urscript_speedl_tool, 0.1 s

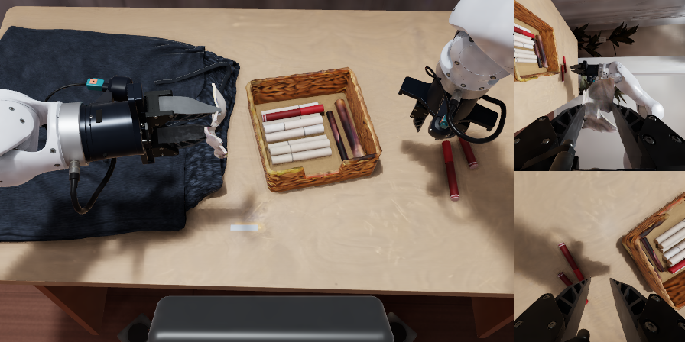R 266 754 487, -6 100 8, -90 -8 43, 27. L -60 577 385, 99 8 14, 8 -100 1, 38. Camera 851, -1 88 48, 100 1 0

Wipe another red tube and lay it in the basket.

speedl(in_tool([-0.012, -0.095, 0.018, 0.12, 0.08, -0.65]), a=5) # right
rq_move(168) # right
speedl(in_tool([0.000, 0.000, 0.000, 0.00, 0.00, 0.00]), a=5) # left
rq_move(255) # left
